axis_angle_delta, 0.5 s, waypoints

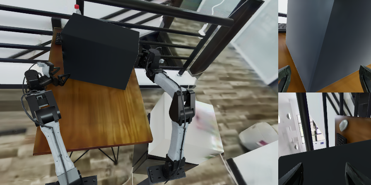R 650 -168 242, 96 -6 -26, -25 5 -97, 60. L 622 301 73, 65 -76 1, -73 -63 26, 98. Camera -114 206 846, 57 -35 -75, -20 -94 28

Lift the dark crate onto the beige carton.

right position: 1.2 3.9 -0.2; rotation: 0.36 -0.22 0.91 3.9
left position: 1.5 -4.0 0.7; rotation: 0.04 -0.60 -0.80 1.8; gripper: 9.8
